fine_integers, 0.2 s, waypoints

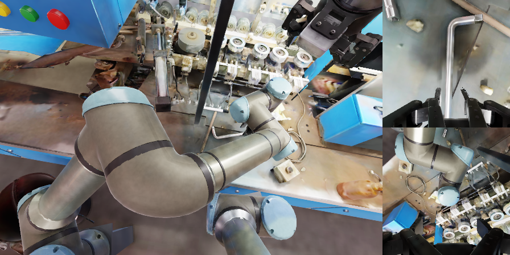R 321 -336 531, 27 -38 -88, 82 57 0, 87. L 356 -389 62, 1 -3 -100, 100 2 1, 33. Camera 70 1 768, 42 -18 -89, -19 -98 10
32074,-33637,53119,12428,23912,-3079,8695,35580,-38924,6230,21880,22223,-234,3345

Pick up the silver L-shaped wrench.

32085,-33626,53145,12446,23918,-3082,8688,35584,-38926,5929,21891,22269,-194,3383
